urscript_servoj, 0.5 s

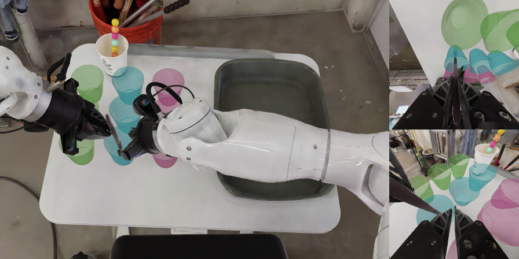R joints -24 -62 -2 -101 94 33 -35, 441 118 72, 43 52 -74, 72 -69 -7, 2. L joints 8 -22 7 -102 136 -20 50, 409 155 140, 11 -61 -79, 99 13 4, 12. Camera -3 8 858, 50 -2 -87, 0 -100 3
servoj([-0.4172, -1.0883, -0.0336, -1.7692, 1.6368, 0.5760, -0.6079]) # right
rq_move(249) # right
servoj([0.1384, -0.3796, 0.1255, -1.7723, 2.3738, -0.3417, 0.8751]) # left
rq_move(220) # left

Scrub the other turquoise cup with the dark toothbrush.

servoj([-0.4176, -1.0864, -0.0358, -1.7678, 1.6356, 0.5775, -0.6061]) # right
rq_move(255) # right
servoj([0.1461, -0.3849, 0.1306, -1.7633, 2.3778, -0.3327, 0.8690]) # left
rq_move(255) # left
